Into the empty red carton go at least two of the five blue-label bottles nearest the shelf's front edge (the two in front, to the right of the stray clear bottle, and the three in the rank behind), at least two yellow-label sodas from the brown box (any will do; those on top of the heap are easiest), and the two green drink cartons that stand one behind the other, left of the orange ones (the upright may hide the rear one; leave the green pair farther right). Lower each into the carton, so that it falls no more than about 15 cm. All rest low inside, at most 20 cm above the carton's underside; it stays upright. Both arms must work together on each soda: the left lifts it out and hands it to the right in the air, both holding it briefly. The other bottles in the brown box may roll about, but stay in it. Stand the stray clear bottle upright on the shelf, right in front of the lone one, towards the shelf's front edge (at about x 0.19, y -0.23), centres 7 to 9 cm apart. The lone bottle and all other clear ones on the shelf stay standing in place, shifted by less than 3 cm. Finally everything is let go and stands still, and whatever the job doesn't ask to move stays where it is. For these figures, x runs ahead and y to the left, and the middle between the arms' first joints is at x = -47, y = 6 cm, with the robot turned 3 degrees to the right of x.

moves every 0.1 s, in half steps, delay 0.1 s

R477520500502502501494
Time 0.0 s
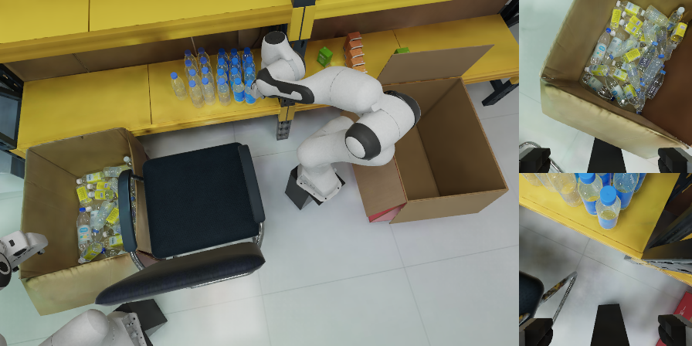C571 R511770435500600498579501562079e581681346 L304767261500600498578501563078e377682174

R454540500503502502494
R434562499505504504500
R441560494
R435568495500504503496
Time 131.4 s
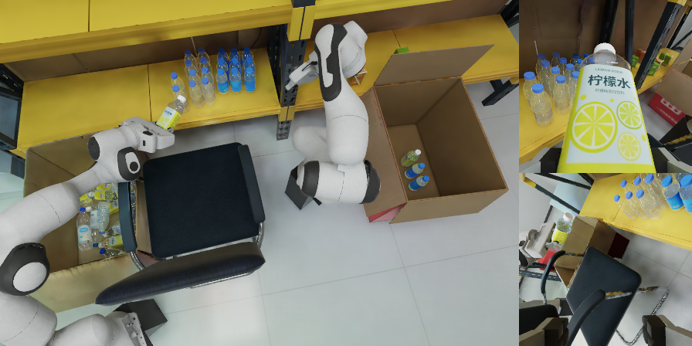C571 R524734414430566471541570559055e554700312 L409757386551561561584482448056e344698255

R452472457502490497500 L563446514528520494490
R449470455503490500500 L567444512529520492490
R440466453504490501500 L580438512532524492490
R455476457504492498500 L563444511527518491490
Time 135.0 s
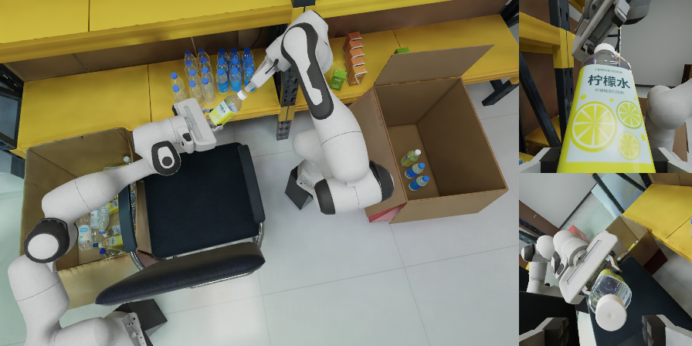C571 R488710397429559462512563577055e564704308 L462735383587522544545499411056e347726275

R504504501
R504506501
R503506502
R503506502
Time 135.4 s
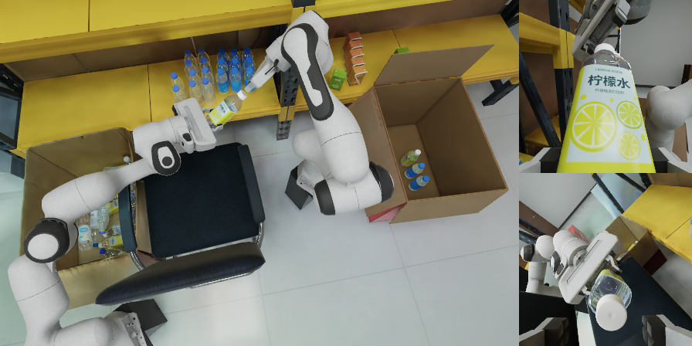C571 R488710397429560462512563577055e564704308 L462735383587522544545499411056e347726275

R503504502
R502504501
hold
hold
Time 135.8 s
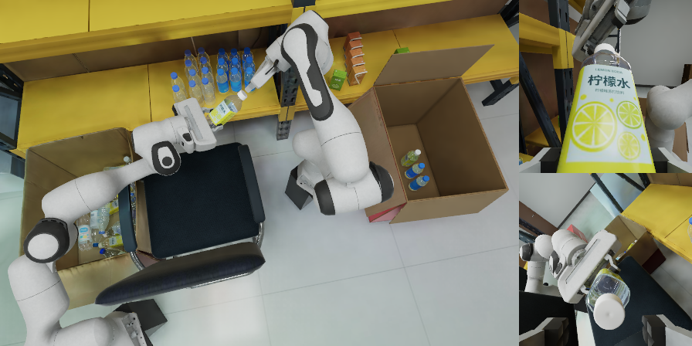C571 R488711397430560463513562577055e564705307 L462735383587522544545500411056e347726275

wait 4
R489512494
R482522488
R474528484
R471528482
R472520480499500507500
R474514482498500509500
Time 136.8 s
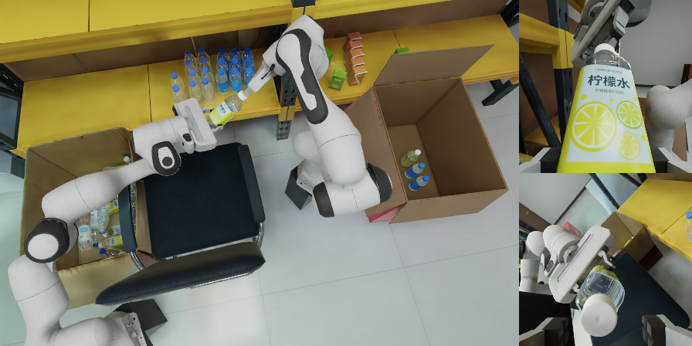C571 R486715396432563463515561577055e564706306 L462735383587522543545500410056e347726275

R475508483498500509500
R475506483498498509500
R475506483498498509500
R474506482497498510500
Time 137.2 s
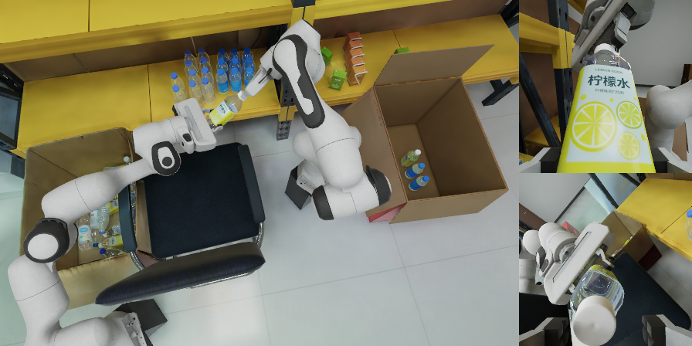C571 R484718395431563464516561578055e563708305 L462735383587522543545500411056e347726275

R478502485497498510500
R483498486497498510500
R486494489498498509500
R486492489498498509500
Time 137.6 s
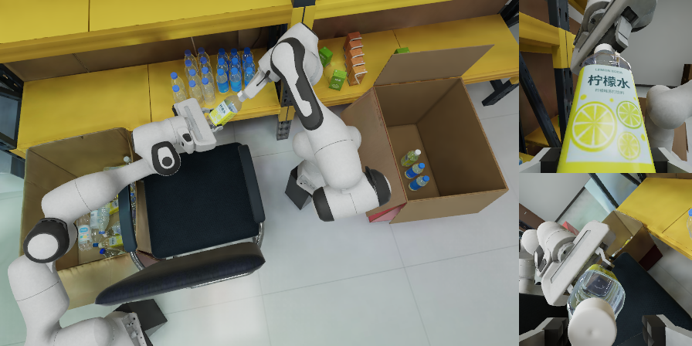C571 R483720394431563464515561578055e564708305 L462735383587522543545500411056e347726275

R486492489498498509500
R486492489498498509500
R489494491498498506500
R492498494
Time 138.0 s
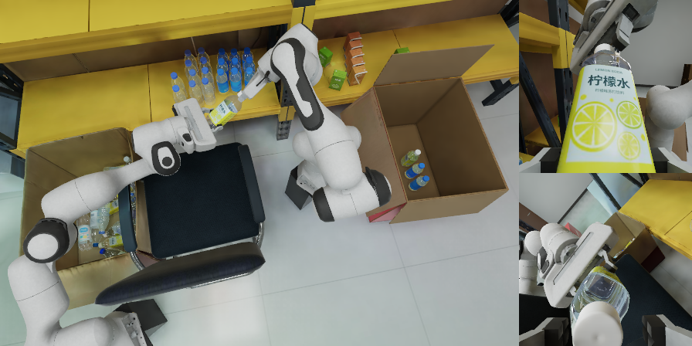C571 R482719393430561463514562578055e564709304 L462735383587522543545500411056e347726275

R497498498
hold
hold
hold
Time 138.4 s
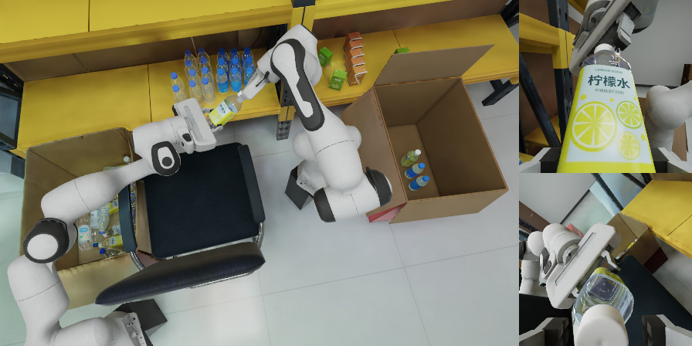C571 R481719393430560463512562577055e564709304 L462735383587523543545500411056e347726275

R500500500500500500460
R500500500500500500460
R500500500500500500460
R500500503500500500470
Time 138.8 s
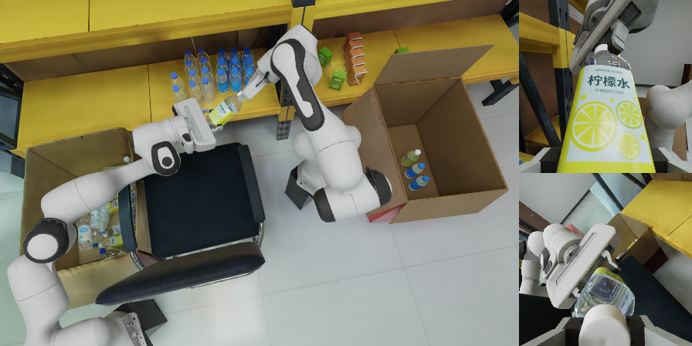C571 R481719392429560463512562577030e564709304 L462735383587523544545500411056e347726275

R500500503500500500470
R500500503500500500470
R502500501
R500500503
R502500501
R502500501
R502500501 L500500500500500500519
R500500500 L498500499500500500519
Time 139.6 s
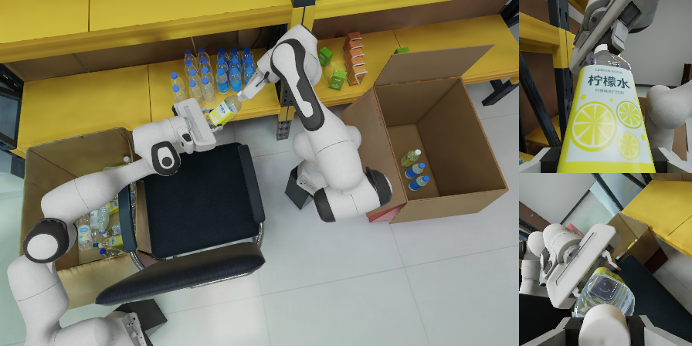C571 R481719392429560463512562577030e564709304 L462735383587523544545500411056e347726275

R502500501 L498500499500500500518
R500496500 L497504498
R524498514501504498490 L472506490
R550504530504508495490 L447506481498498503500
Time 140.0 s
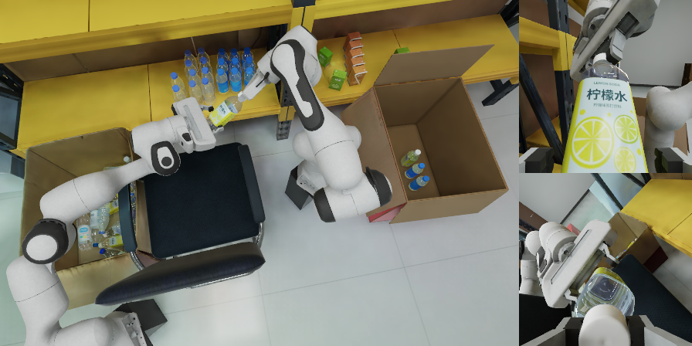C571 R482720393430560463513563577030e564709304 L461733383587523544545501411073e346725274

R576512543505510491490 L424504473
R573510537503510492490 L433502472
R575520537504512488490 L428504468496498505500
R577528535505516484490 L428506468493496505500
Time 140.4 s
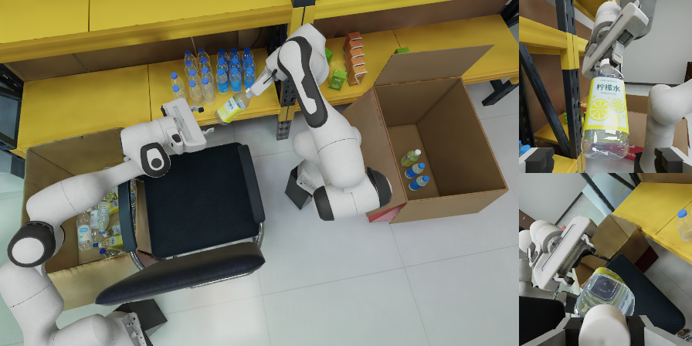C571 R489722398429563467518561577030e564709304 L452733381586524546547501412073e339722271

R583536538507518478490 L422508466492494507500
R569528529505516481490e480518487 L436506472494494508500
R570532530506518479490e477518487 L430508472493494509500
R572536532506520477490 L423508475493492509500
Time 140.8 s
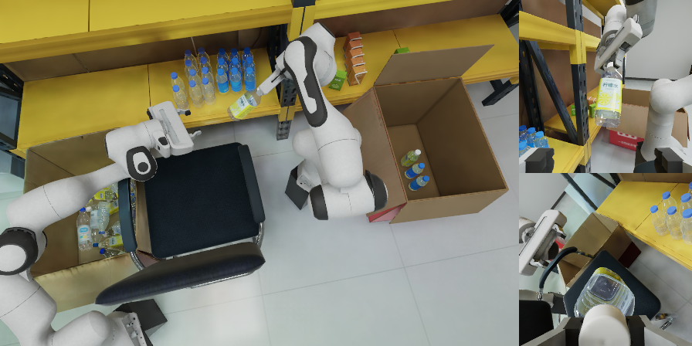C571 R499727404433569474530558576030e561710304 L441733378583528548550501413073e331717266

R580544538507524475490 L415508476491490511500
R562532529505520481490 L435506479492494507500
R560532527506520479490 L432508479491492508500
R563536530506522477490 L429508480490492510500
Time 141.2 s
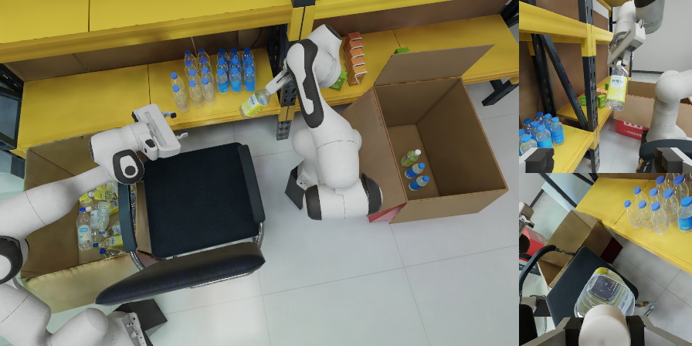C571 R507733409438576482542552574030e558711303 L428734376579534552554502416073e325711260

R571542536507524472490 L419510479487490513500
R556532526505520478490 L438506481488494508500
R556534526504520475490 L435506482487492510500
R557538528505522471490 L430508482487492510500
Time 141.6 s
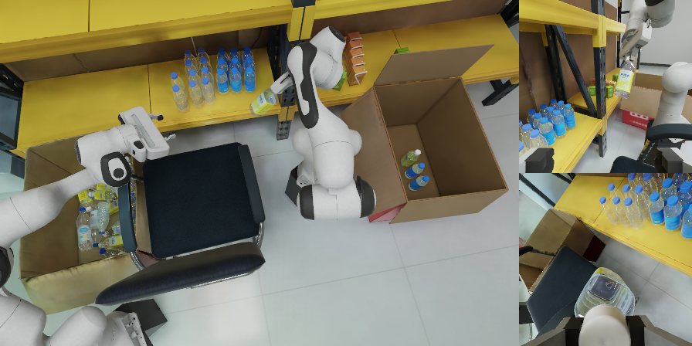C571 R515739414444582489554546571030e553712302 L417736375574540555559502419073e321706253

R565546531505524465490 L420510482486490512500
R551534523503520474490 L438506484490494510500
R553534524501520473490 L436506485488492511500
R556536526502522471490 L434506486486490512500
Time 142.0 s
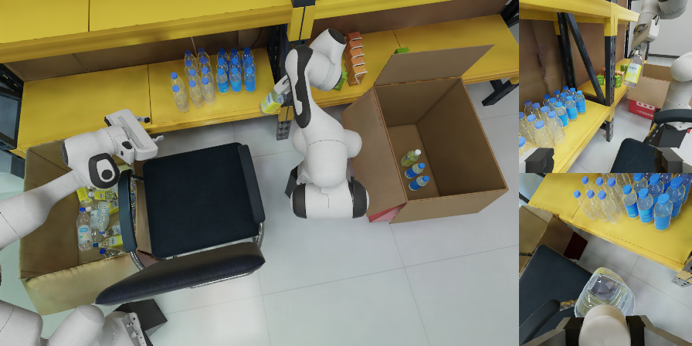C571 R522746419452588495564539566030e548713303 L405737374568547557564502423073e319701247

R565544531502524466490 L423508487484488513500
R551532523501520473490 L442504490487492510500
R553534524500520472490 L436506490487490510500
R558536526499520469490 L433508491486490512500
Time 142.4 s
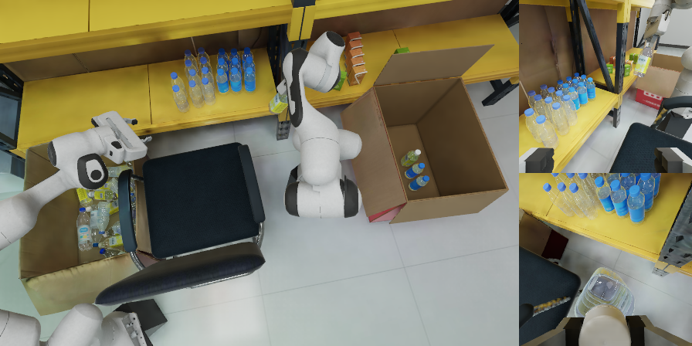C571 R529752423462593500574530560030e543713304 L394739373561555558568501427073e319696241

R566542532500522464490 L421512491484488513500
R553532524500518472490 L439508493487492510500
R556532526497518472490 L437508493487490510500
R563534530495520471490 L433510495485488509500
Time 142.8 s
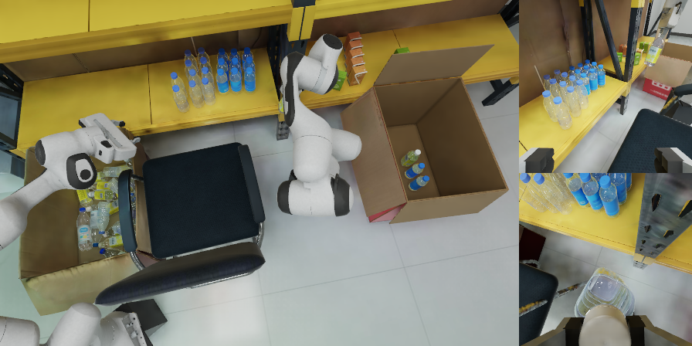C571 R536758427474596504582520554030e538713305 L382741373554562558572501431073e320693236

R571540536493522467490 L423512495483486512500
R556532529493518474490 L441506497487490510500
R562534531490518474490 L440504498487490510500
R568534536488520473490 L437502499485488509500
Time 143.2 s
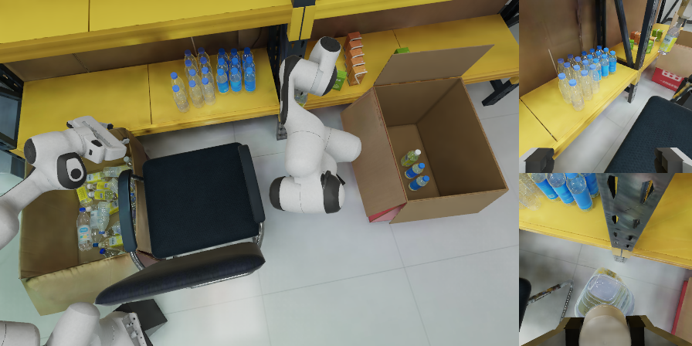C571 R544764431486599507589509545030e532713308 L371745372546569557577501436073e321690233

R580540541488522470490 L426504500483486509500
R562530534489516476490 L442498502487490507500
R565530534487518477490 L439496506487490507500
R572528534486518476490e465434589 L439496506485490509500
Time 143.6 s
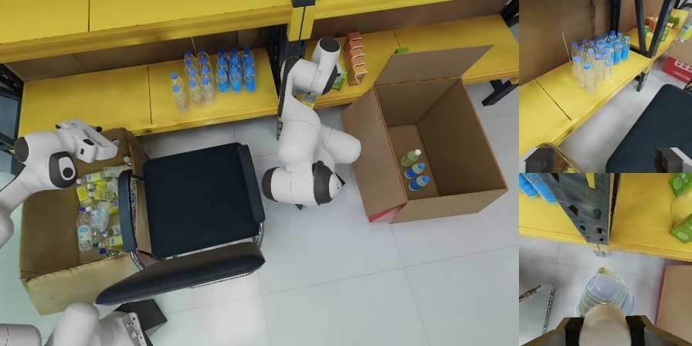C571 R554769435498600507593499536030e526709314 L360748371537575555582501443073e324688231

R583532538486522476490e463430601 L428500507483488509500
R571526533485518480490 L444496509487492507500
R574524533485518483490 L446498510485492509500
R578520534487518484490 L443500511484492508500
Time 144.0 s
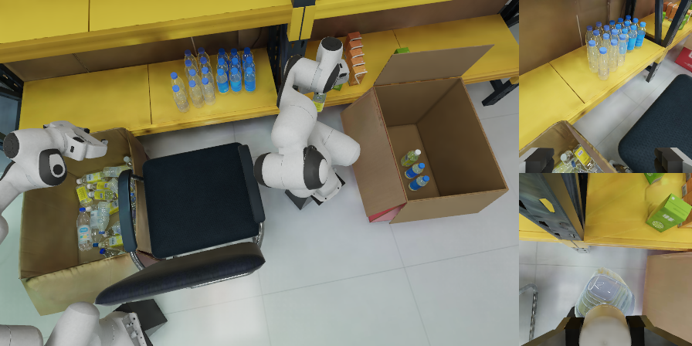C571 R565774438508600505596491526030e520704324 L348750371530581551586500449073e326687230

R584518539487520484490 L434504512483490509500
R568512536487518487490 L447502512485492506500
R573508537487518490490 L473496512490498503500
R577506538488520493490 L497494513
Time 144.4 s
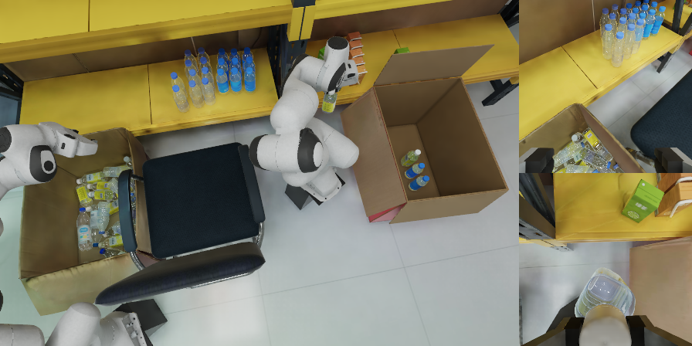C571 R577777441515599502598485516030e517698335 L337751371523586546589501455073e327687231

R589504540489522494490 L511492512
R574504536489516494490 L516492512
R577502535491518498490 L514494511
R581498533493518499490 L511494512
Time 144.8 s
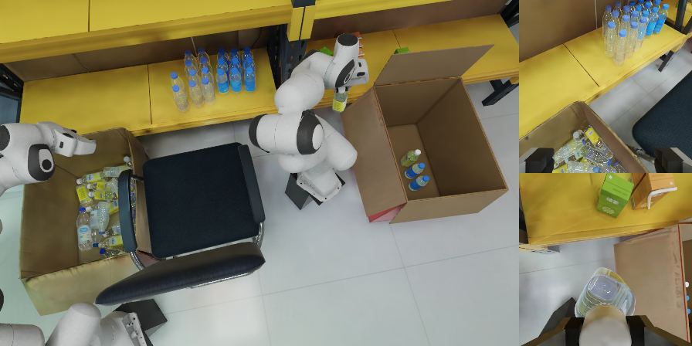C571 R589778443518598499598482506030e517692347 L336751371522586545590500456073e327687232

R591494534494520501490 L510494510
R578494531494516501490 L505498509
R582490529495518503490 L502502507
R587486528498518506490 L501504506
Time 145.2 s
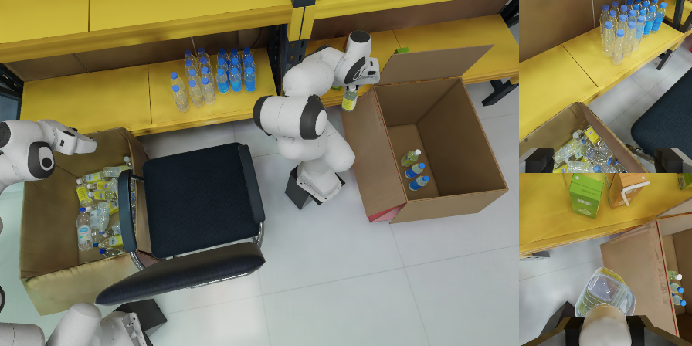C571 R600777445518598497598482496030e520687358 L337750372522587544589501454073e327687232

R597482529499520507490 L501506506
R584486526499516507490 L502504504
R588488524501518508490 L502502504
R594490523501520508490
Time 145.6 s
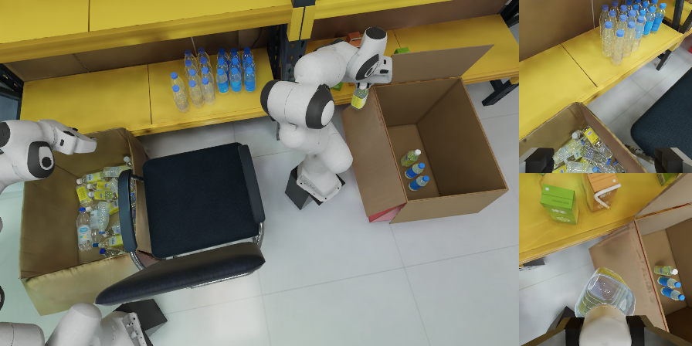C571 R611775446515599498598484485030e525683366 L337751372523587544589500454073e326688233

R604488524501522508490
R591490521499516507490e598464544
R595496522501516508490e607466542
R598500522503518510490
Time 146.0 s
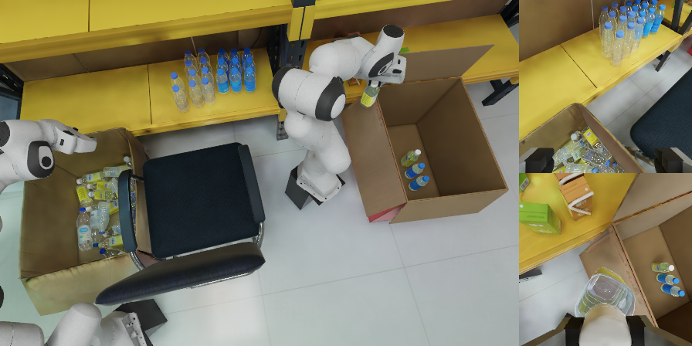C571 R623773447512599499596488475030e533680372 L337751373524586544589499454073e326688233

R608504522503522510490
R595506519499518507490
R599512520501518506490
R602520520501518506490
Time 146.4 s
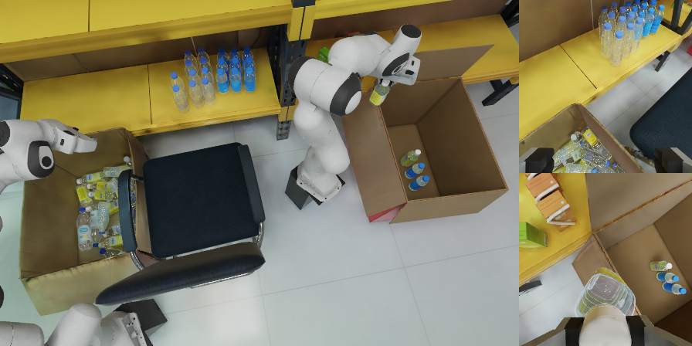C571 R634772448509600502593492465030e544677376 L337751373524586544589499454073e326688233

R610524519501520506490
R594522516499516507490
R596534515499516507490
R597544516499518507490
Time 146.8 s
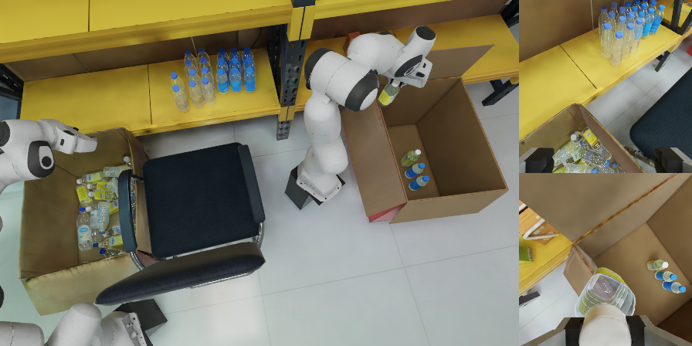C571 R646774449507600503590495456030e556675380 L337751373524586544589499454073e326688233

R603552515498520506490
R588546514498516506490
R584558513498514506490
R583566512496514505490
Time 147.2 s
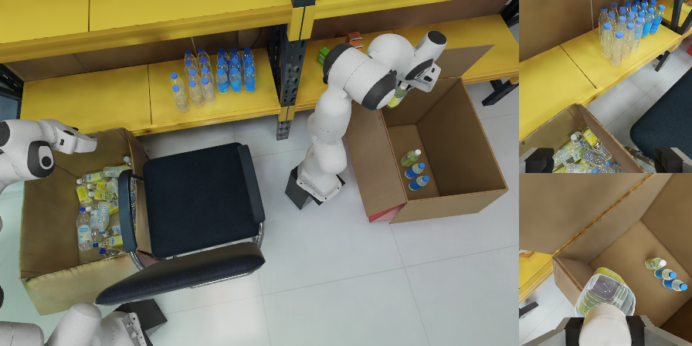C571 R656780449504600504585498448030e569676382 L337751373524586544589499454073e326688233

R584576510496514505490
R571568510496512505490
R569576509496512505490
R569582509495510503490
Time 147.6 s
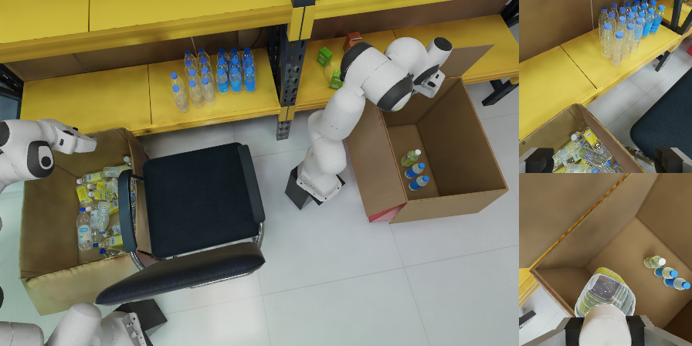C571 R664788449502600503581500442030e582678384 L337750373524586545589499454073e326688233

R571590508495512503490
R561578507495508503490
R561582507495508503490
R563586507493508502490
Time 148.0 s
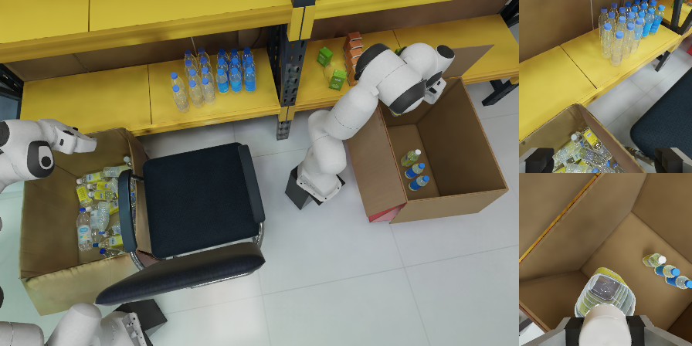C571 R671798449501600502578501437030e593683386 L337750373524586545589499454073e326688233

R568592508493510502490e591560534
R558582510494508501490e575554534
R559586509494508501490
R561588507494508501490
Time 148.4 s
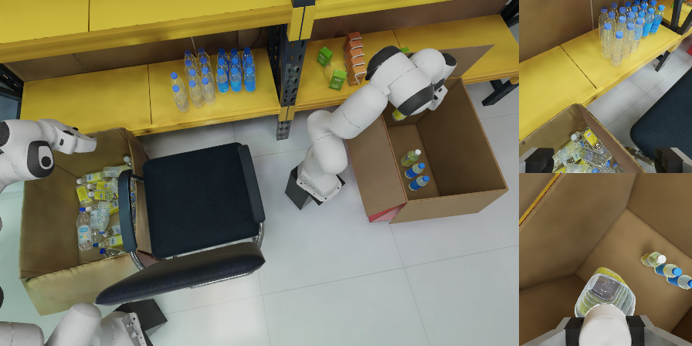C571 R678809448499600501574502433030e603688388 L337750373524586544589499454073e326688233

R566594504494510501490
R559582503494508501490
R563586501493506499490
R564590500493506499490
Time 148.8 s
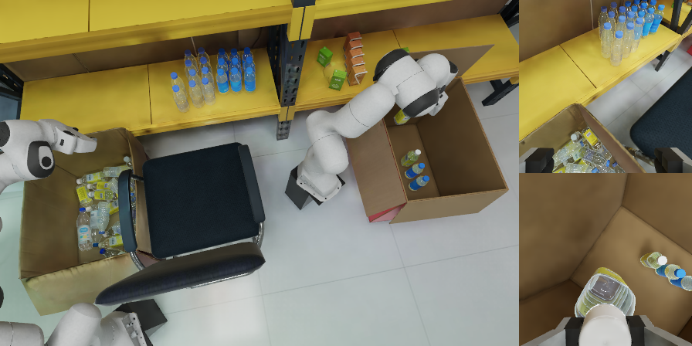C571 R685818448498600501571503429030e611695391 L337751372524586544589499454073e326688233

R570596499494508498490
R558584500494506498490
R562588499494506498490
R564590497494506498490
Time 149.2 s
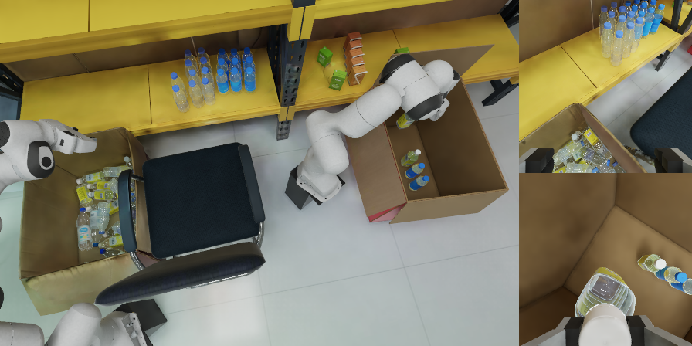C571 R692828447497600501567503426030e619703393 L337751372523587544589500454073e326688233

R571594495495508496490
R561584497495506496490
R562588496495506496490
R563592494495506496490
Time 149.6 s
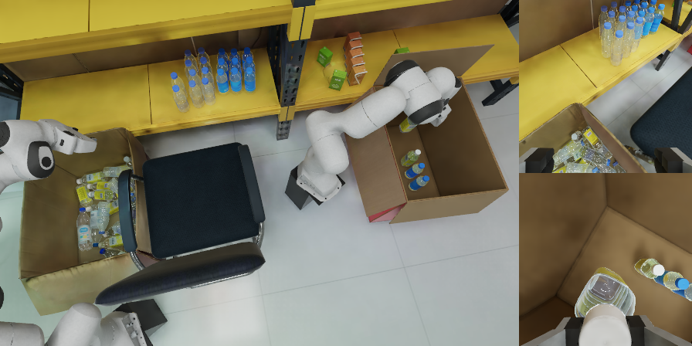C571 R700837446498600502564503423030e625712394 L337751372523587544589500454073e326688233

R567598492494506495490e544598528
R557586492494504495490e536586526
R553594494495504496490
R550598499497504498490
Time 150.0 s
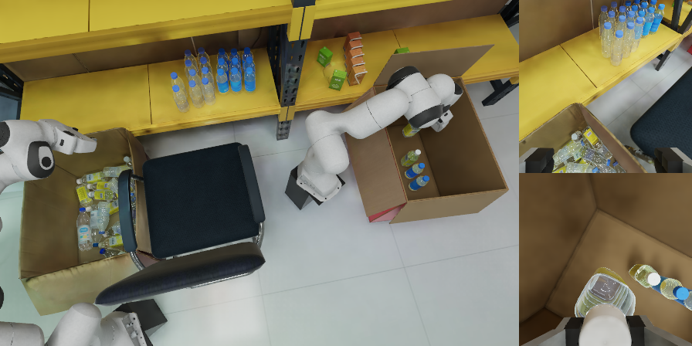C571 R707847444499600502561502421030e630721396 L337751372523587544589500454073e326688233

R552606498497506498490
R545594498
R542600498
R540606498498504499490
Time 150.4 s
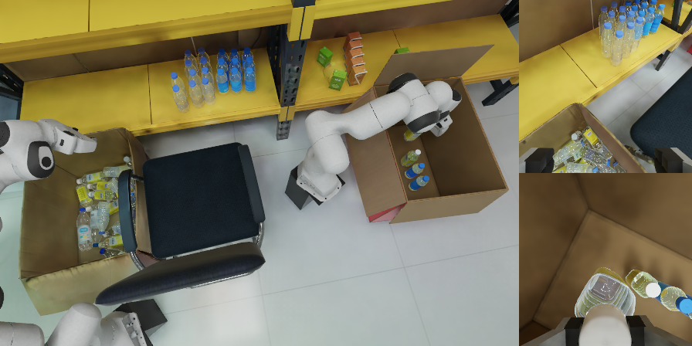C571 R713857443500600502559502420030e634732397 L337751372523587544589500454073e326688233

R538614497
R532600498
R528606497497502500490
R525610497
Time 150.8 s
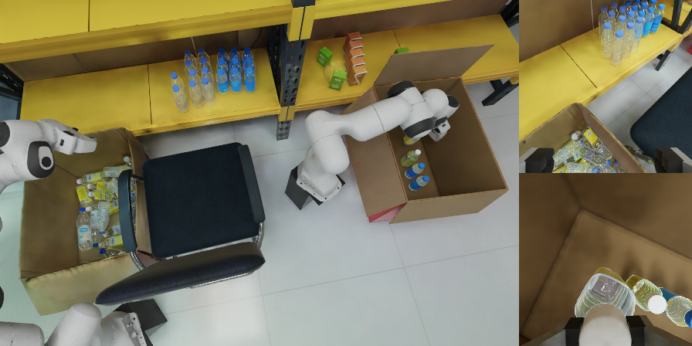C571 R718869443501600503557502418030e637744398 L337751372523587544589500454073e326688233

R522614497496502499490
R518604499
R513598500
R508588499
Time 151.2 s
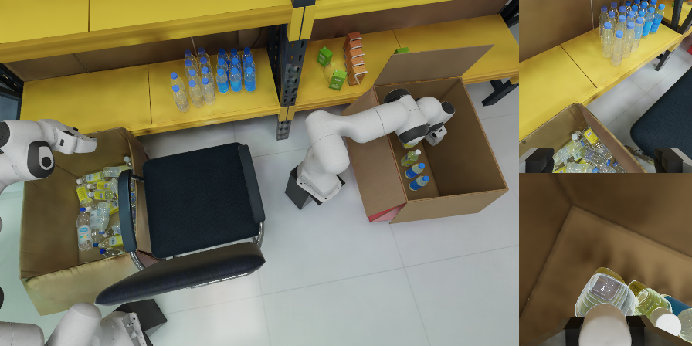C571 R721881442502600503556501417030e638756398 L337751372523587544589500454073e326688233

R506578499
R502568497
R501560496
R498554496495498503490
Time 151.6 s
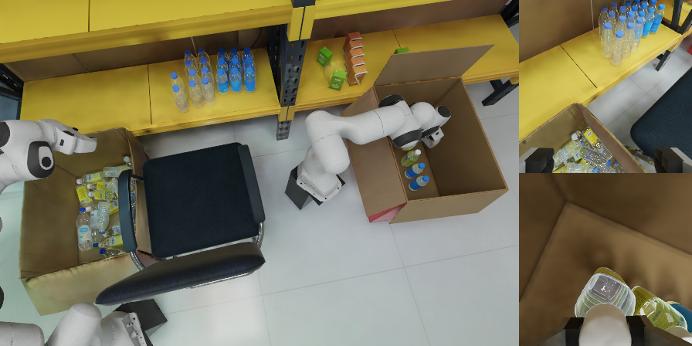C571 R722889443503600503555501417030e637766399 L337750372523586544589500454073e326688233

R497550495495496503490
R497548495496496505490
R494546495496496505490
R494546495496496505490
